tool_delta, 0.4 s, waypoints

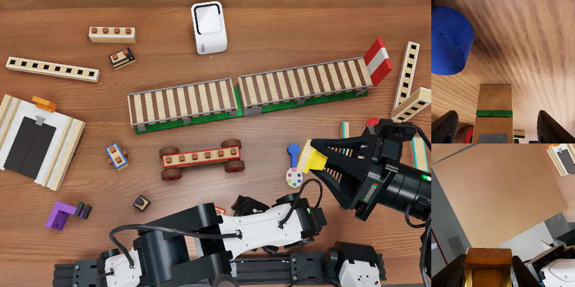R 135 454 133, -90 15 42, -7 88 -46, 30. L 44 860 92, -45 88 17, -34 1 -94, 57. Camera 910, 1 95 31, 100 -1 0

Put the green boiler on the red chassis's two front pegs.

R504501501499500501470 L494499540498498500501
